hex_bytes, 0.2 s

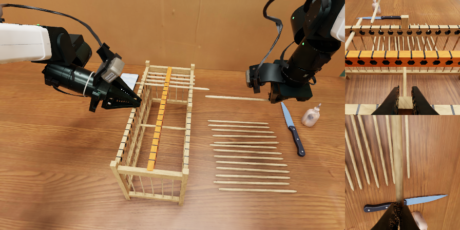R 276 353 368, 4 97 23, 8 -24 97, 5. L -86 336 335, 91 41 -10, -11 0 -99, 12. Camera 523, 1 75 66, 100 -2 0

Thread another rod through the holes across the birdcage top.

8508057FE7E180381BFFF800805800800800800FFF
